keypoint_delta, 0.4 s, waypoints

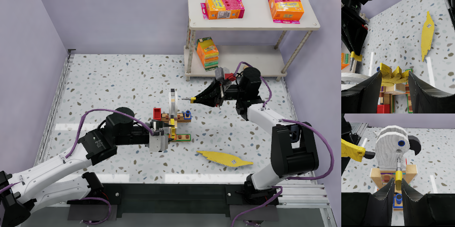R 101 732 478, -100 1 -3, -3 -1 100, 10. L 6 712 329, 95 27 16, -1 52 -85, 43. Camera 961, 0 87 49, 100 -1 0

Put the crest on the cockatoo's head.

R500499501500502508500502488 L501491502503468538502512464
